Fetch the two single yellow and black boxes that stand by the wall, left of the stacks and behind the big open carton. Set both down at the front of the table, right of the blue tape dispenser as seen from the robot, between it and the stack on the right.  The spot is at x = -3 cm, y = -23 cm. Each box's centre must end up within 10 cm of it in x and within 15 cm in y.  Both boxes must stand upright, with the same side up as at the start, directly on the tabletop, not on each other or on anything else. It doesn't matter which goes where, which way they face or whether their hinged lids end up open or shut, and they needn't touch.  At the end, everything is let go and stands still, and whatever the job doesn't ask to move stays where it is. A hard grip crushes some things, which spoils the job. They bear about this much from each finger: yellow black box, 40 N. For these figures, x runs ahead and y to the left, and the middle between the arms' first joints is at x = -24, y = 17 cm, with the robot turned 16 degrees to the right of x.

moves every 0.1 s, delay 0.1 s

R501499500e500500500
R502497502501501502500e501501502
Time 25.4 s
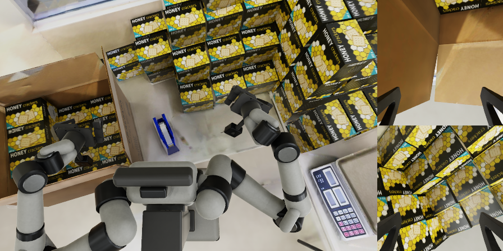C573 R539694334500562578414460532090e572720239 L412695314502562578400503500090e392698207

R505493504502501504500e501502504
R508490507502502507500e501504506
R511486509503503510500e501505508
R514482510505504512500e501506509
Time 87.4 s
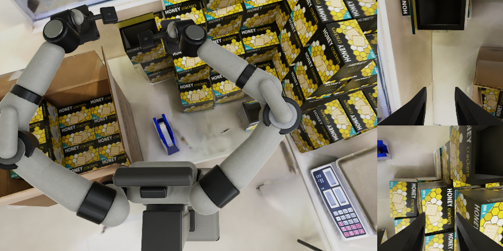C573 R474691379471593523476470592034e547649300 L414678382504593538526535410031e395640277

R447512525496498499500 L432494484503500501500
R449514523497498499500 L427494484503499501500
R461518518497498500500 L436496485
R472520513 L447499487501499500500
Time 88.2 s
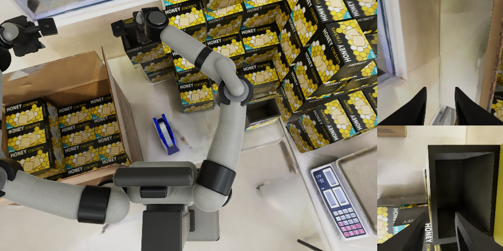C573 R451700393472595517475476594034e524656317 L375674373503590543525541412031e386645263

R496500499 L498501499
R496500499
R496500499
R496500499
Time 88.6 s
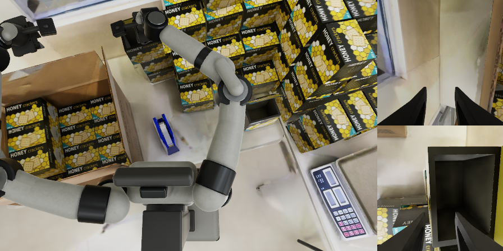C573 R451701393472595517475476594034e523657317 L375674373503590543525541412031e386645263

R497501499
hold
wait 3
R497511499498499499500
R494522498496498498500
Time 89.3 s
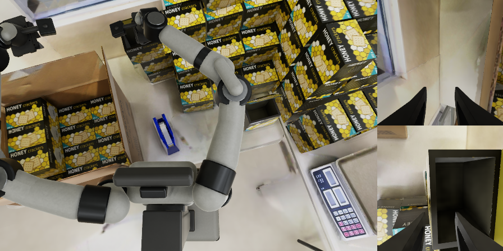C573 R450701393472595517474476594034e523657318 L374674373503590543525541412031e386645263

R494528498495498498500
R498529499494499498500
R501521500496500499490
R502515500498501499490
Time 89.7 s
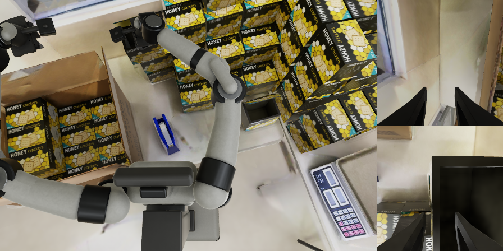C573 R448710393473596511472481594032e520661320 L374674373503590543525541412031e386645263

R501509499500500499484
R501505498500500500491
R501503497500500500495
R503502497
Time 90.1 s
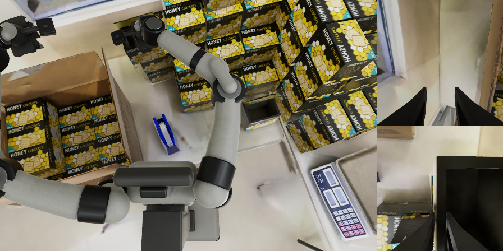C573 R447712392473596510471482594013e520662320 L374674373503590543525541412031e386645263

R505501498499502499492
R506500499498502499492
R505498498497501499500
R504495499
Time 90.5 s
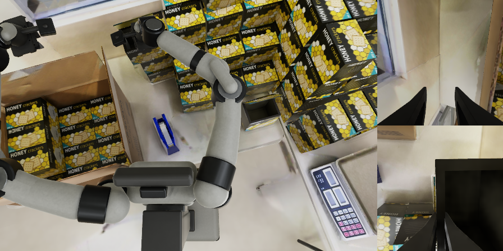C573 R447713391473596508471484594008e521662320 L374674373503590543525541412031e386645263

R504484499497501499500
R504474499497501498500
R501477500
R497485500
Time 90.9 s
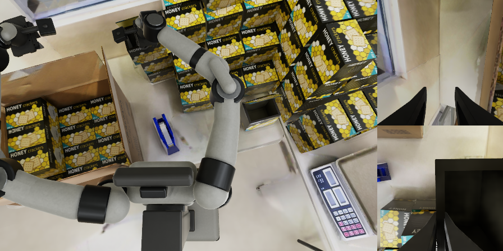C573 R450709391475597503473490596007e520660320 L374674373503590543525541412031e386645263

R497495499
R499496500
R499496500
R500496500
R500496500
R500497500
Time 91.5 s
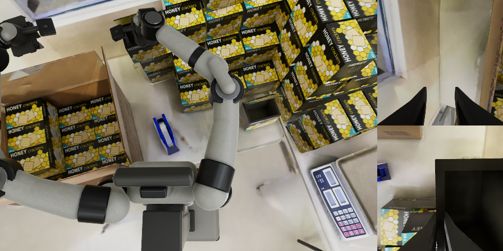C573 R449707391476597504472489595007e519659319 L374674373503590543525541412031e386645263

hold
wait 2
R504496486500501500500
R508493472500502500500
R516489456501504500500
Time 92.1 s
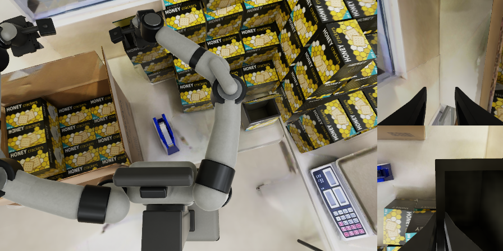C573 R449706386476597503471490595007e522657318 L374674373503590543525541412031e386645263

R524486450501506500500
R529486445500507500500
R529487447501507500500
R537495450501506500500
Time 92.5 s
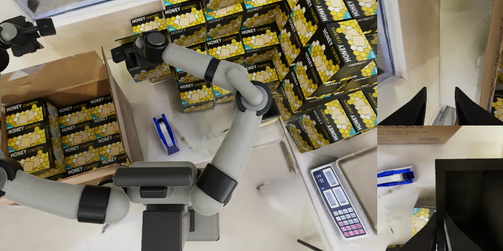C573 R455701363476597504475490596007e536650308 L374674373503590543525541412031e386645263

R544502454500505500500
R554512465499505499500
R559519473499504499500
R561526480499502500500
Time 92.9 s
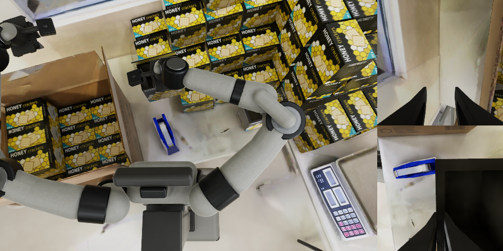C573 R471703344477597503477492597007e552647292 L374674373503590543525541412031e386645263

R561528483499501501500
R562529486499501500500
R563530483498501500500
R561531481
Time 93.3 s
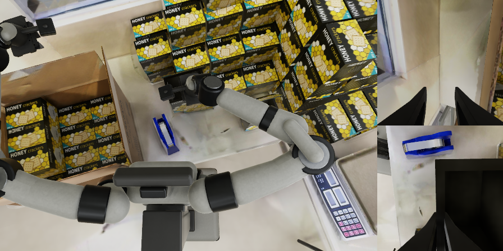C573 R494714336477597503475491597007e565650272 L374674373503590543525541412031e386645263

R561530481498501500500
R558533481497501500500e502509451
R555535481497501500500
R546538486499501499500
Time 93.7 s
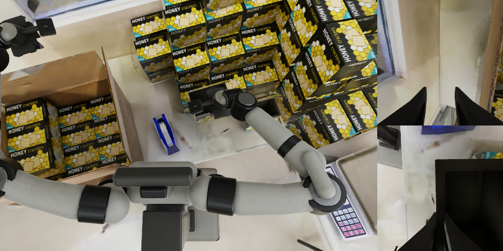C573 R516727328477597498473495596007e569654253 L374674373503590543525541412031e386645263

R539539492
R526550491498501501500
R517553491497501501500
R508551497
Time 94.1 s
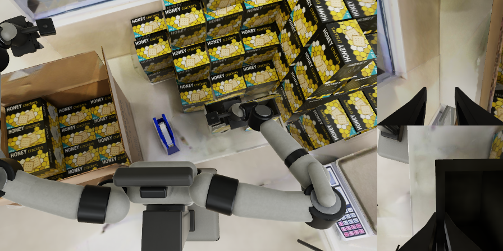C573 R529743324478597498473496596007e570657248 L374674373503590543525541412031e386645263

R500551498
R497545498
R499540497
R501532498
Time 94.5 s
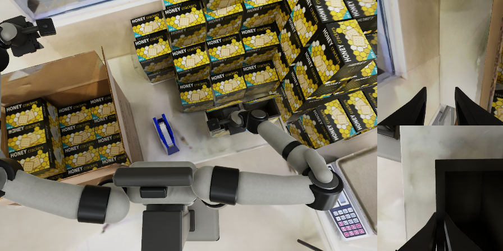C573 R530761324477597498473495596007e571659258 L374674373503590543525541412031e386645263

R501526499
R500519498
R500514497
R501508498
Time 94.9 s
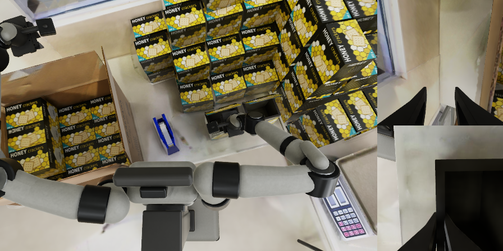C573 R529769324477597498473496596007e572662264 L374674373503590543525541412031e386645263

R502505498
R502504499
R502504499
R502505499
R502504499
R502503499
R501503499
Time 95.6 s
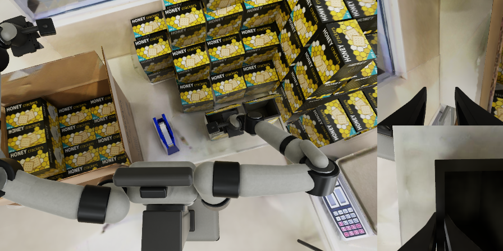C573 R530769325477597498473495596007e572662265 L374674373503590543525541412031e386645263

R500502499
hold
hold
R499501499500500500509
R499501499500500500509
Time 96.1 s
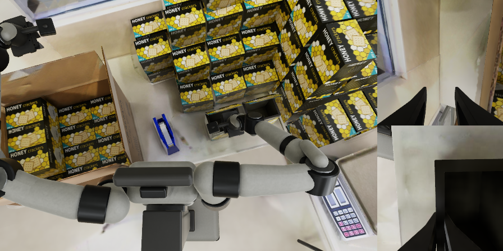C573 R530770325478597499473495596008e572662265 L374674373503590543525541412031e386645263

R499501498499500500507
R500500498
R500500498
hold
R500499499500500500517
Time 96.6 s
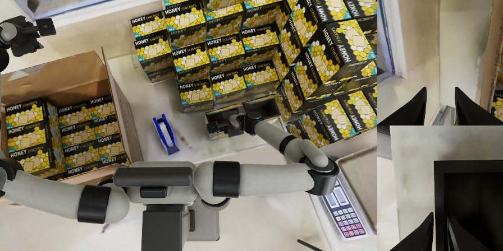C573 R530770325478597499473495596015e572662265 L374674373503590543525541412031e386645263

R500497499500500500517
R501485497500500500510
R503473494
R505452493501500500515
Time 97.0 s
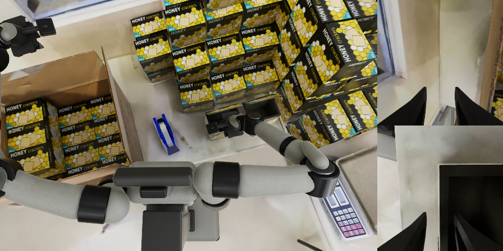C573 R530767324478598498473496596031e572661262 L374674373503590543525541412031e386645263

R505438491501500501515
R506440493502501500518
R507448496502501500511
R503464494501500500511
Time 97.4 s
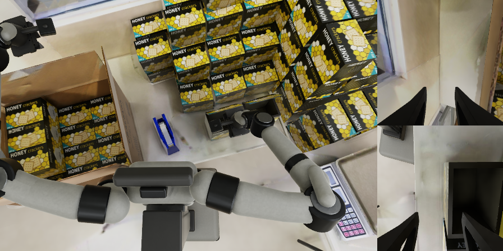C573 R531747319478597497473497596052e569658244 L374674373503590543525541412031e386645263

R503473497502500500506
R501486498
R501492501
R499497500
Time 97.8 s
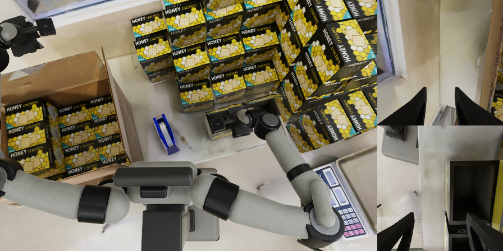C573 R532739318478597498473496596060e567658237 L374674373503590543525541412031e386645263

R500497500
R500497501
R500497501
R500498501
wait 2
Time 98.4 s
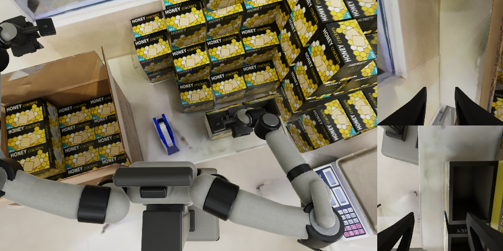C573 R532738318478597498473495596060e567658237 L374674373503590543525541412031e386645263

hold
hold
hold
hold
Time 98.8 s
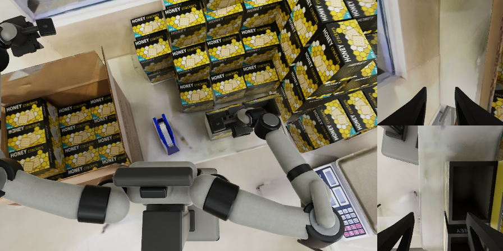C573 R532738318478597498473495596060e567658237 L374674373503590543525541412031e386645263

hold
hold
hold
hold
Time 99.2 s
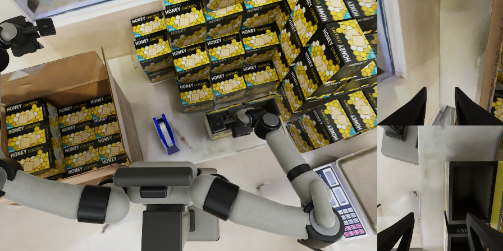C573 R532738318478597499473495596060e567658237 L374674373503590543525541412031e386645263

hold
hold
hold
hold
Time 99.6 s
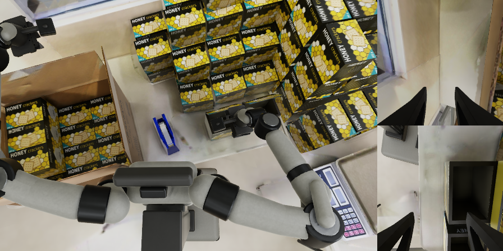C573 R532738318478597499473495596060e567658237 L374674373503590543525541412031e386645263

done
